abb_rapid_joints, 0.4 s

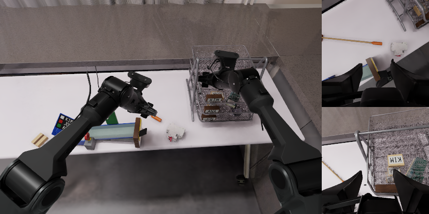R joints 8 100 -94 -3 43 13, 497 -230 247, 69 6 -72, -2 -99 -10, 67. L joints -35 108 -101 1 63 -3, 399 47 210, 36 -19 -91, -52 -86 -2, 60. Camera 7 -2 773, 57 -4 -82, -4 -100 1
T_ROB_R: MoveAbsJ [8.0,99.6,-93.7,-2.6,42.9,13.3], vmax, fine, tool0;
T_ROB_R: g_MoveTo 66.9;
T_ROB_L: MoveAbsJ [-35.0,108.0,-101.2,1.4,63.0,-2.9], vmax, fine, tool0;
T_ROB_L: g_MoveTo 60.4;

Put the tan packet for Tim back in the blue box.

T_ROB_R: MoveAbsJ [27.3,103.2,-93.9,-17.0,60.2,52.3], vmax, fine, tool0;
T_ROB_R: g_MoveTo 69.1;
T_ROB_L: MoveAbsJ [-18.2,102.2,-94.9,-1.8,62.5,14.8], vmax, fine, tool0;
T_ROB_L: g_MoveTo 61.6;
